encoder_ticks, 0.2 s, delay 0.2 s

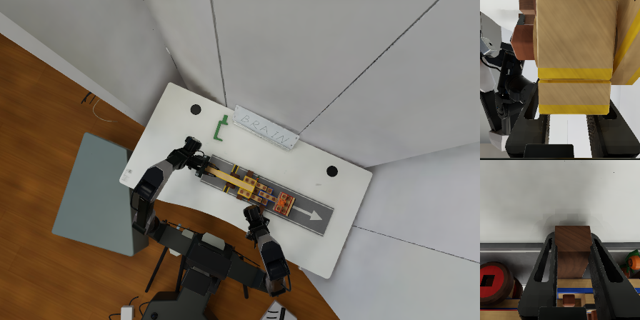R joints 43 114 -42 0 -15 -138, 251 -146 24, 28 0 -96, 1 100 0, 30. L joints -8 122 -69 17 -59 -107, 355 134 128, 0 -87 -49, 100 0 0, 31. Camera 330 -4 1430, 10 4 -99, 41 -91 0
2539,3349,1571,2046,1876,473,30,1957,3432,1260,2245,1381,836,31

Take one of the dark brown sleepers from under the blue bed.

2658,3303,1687,2015,1852,582,0,1965,3436,1253,2230,1381,830,0
